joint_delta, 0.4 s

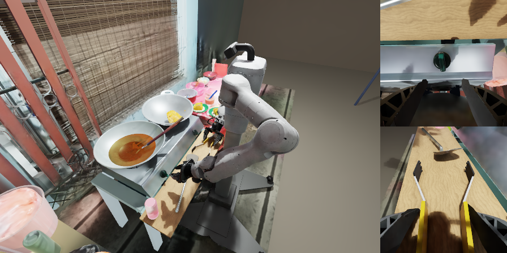R joints -71 -36 -5 -108 18 0 -2, 136 37 230, 15 81 -57, 98 -18 0, 76. L joints -5 48 61 -114 131 13 6, 201 420 329, 82 -4 -58, 6 100 1, 56. Camera -119 907 1103, 33 -71 -62, -91 -42 0

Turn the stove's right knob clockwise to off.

R507541502448503515502501 L500500500500500500500499
